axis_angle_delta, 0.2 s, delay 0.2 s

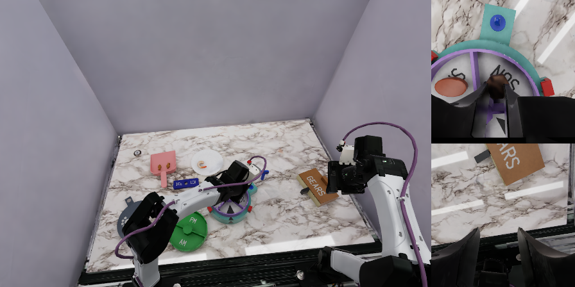R 218 -371 208, 42 -8 -91, -17 -98 1, 48. L 299 -48 82, 40 -50 -77, -79 -62 -1, 16. Camera -100 73 882, 65 -4 -76, -9 -100 -2

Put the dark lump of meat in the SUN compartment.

right position: 0.0 0.0 0.0; gripper: 4.9
left position: -0.3 -0.1 -0.5; rotation: 0.24 0.06 -0.97 0.6; gripper: 0.0
